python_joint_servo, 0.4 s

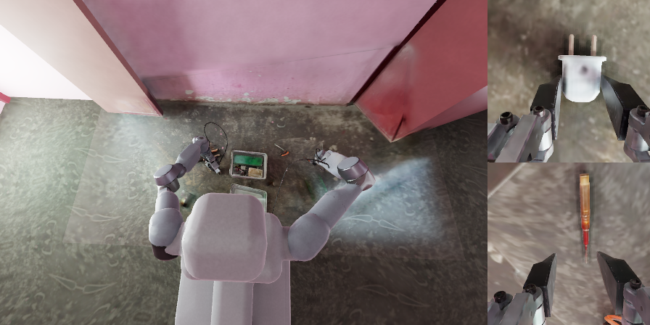R joints 16 46 -121 58 -110 2 9, 519 -487 86, 35 -1 -94, -79 53 -30, 37. L joints 18 -69 43 -35 25 -37 61, 431 182 13, -26 -23 -94, -67 74 1, 33. Camera 40 -36 1433, 30 2 -95, 4 -100 -1
right.servo_j([0.281, 0.800, -2.114, 1.020, -1.917, 0.041, 0.151])
right.gripper.move(0.037)
left.servo_j([0.316, -1.199, 0.748, -0.616, 0.445, -0.645, 1.069])
left.gripper.move(0.033)

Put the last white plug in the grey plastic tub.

right.servo_j([0.168, 0.843, -2.071, 0.891, -1.889, 0.010, 0.168])
right.gripper.move(0.036)
left.servo_j([0.295, -1.197, 0.818, -0.611, 0.399, -0.639, 1.048])
left.gripper.move(0.000)
